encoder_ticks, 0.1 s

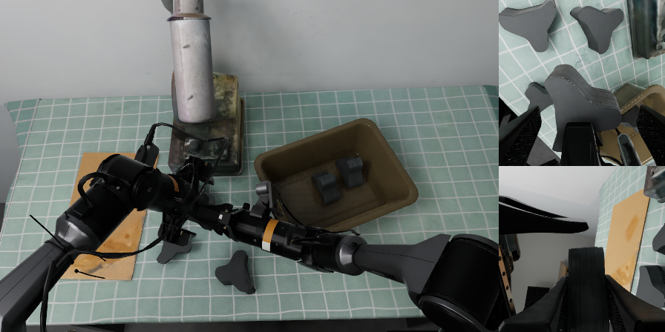R joints 52 102 -42 -21 -48 88, 242 106 177, 36 92 -17, 17 -24 -96, 33. L joints -28 81 -61 -9 58 -97, 250 115 190, 17 -22 -96, 91 -33 24, 93. Camera -7 6 853, 45 2 -89, -2 -100 -3
2638,3212,1569,1814,1501,3050,33,1726,2972,1348,1948,2710,947,93

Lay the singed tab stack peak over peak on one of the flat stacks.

2638,3212,1569,1814,1501,3050,28,1732,2985,1354,1946,2700,956,94
